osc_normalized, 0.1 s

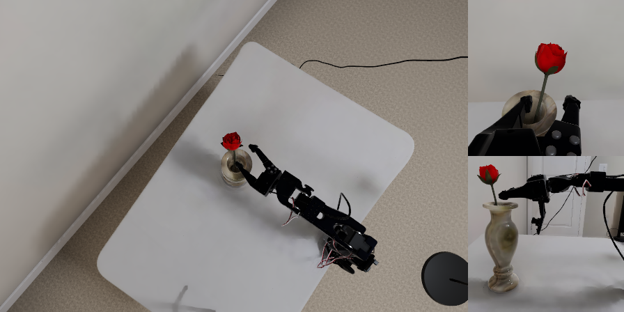R 329 27 219, 97 11 -22, 11 -99 2, 36. Camera 261 136 975, 12 -12 -99, -74 -68 0

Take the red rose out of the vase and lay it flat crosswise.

[0.017, 0.004, -0.002, 0.000, 0.000, 0.000, 0.35]
